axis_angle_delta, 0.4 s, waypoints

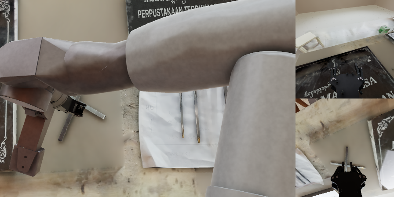R 320 -22 28, 4 -1 -100, 39 92 1, 23. L 475 342 138, 80 -20 -57, -26 -96 -2, 70. Camera 150 -172 757, 24 -3 -97, -6 -100 1

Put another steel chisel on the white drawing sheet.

right position: -0.1 0.0 -1.5; rotation: -0.97 -0.22 -0.13 0.3; gripper: 1.5
